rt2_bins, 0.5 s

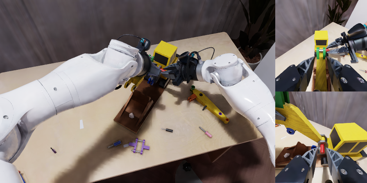R 579 -172 128, 57 63 -53, 71 -70 -7, 23. L 555 -89 217, 48 -48 -74, -70 -72 1, 32. Camera 84 62 819, 52 -12 -84, -23 -97 0

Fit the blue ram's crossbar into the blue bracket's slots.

0 128 128 128 128 128 128 182 103 152 168 128 128 128 156
